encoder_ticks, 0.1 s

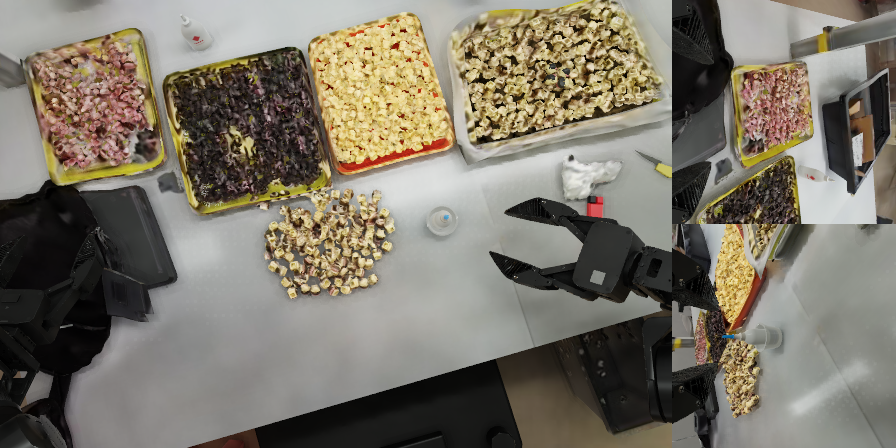R joints 33 -15 -22 -125 -168 -20 -67, 303 -259 125, 48 60 -64, -79 62 -1, 53. L joints 7 7 19 -116 -13 47 -42, 482 326 129, 78 -23 -59, -27 -96 1, 92. Camera 306 -77 861, 10 4 -99, -28 -96 -7
2421,1883,1798,629,140,1826,1286,53,2132,2123,2259,727,1900,2584,1571,92

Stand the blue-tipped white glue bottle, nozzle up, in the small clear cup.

done
